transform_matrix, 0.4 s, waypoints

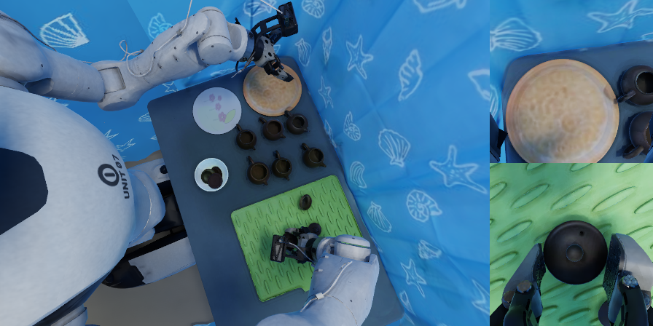R 399 -266 38, -37 18 -91, 49 87 -3, 52. L 562 243 212, 81 -13 -57, -14 -99 2, 120. Camera 297 -106 821, 7 17 -98, 94 -35 1
right matrix: -0.789 0.494 -0.365 0.399 0.462 0.869 0.176 -0.266 0.404 -0.030 -0.914 0.038; gripper: 0.052
left matrix: 0.566 -0.145 0.811 0.562 -0.070 -0.989 -0.128 0.243 0.821 0.015 -0.570 0.212; gripper: 0.120

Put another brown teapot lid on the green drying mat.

right matrix: -0.790 0.494 -0.362 0.400 0.461 0.869 0.178 -0.266 0.403 -0.026 -0.915 0.027; gripper: 0.017
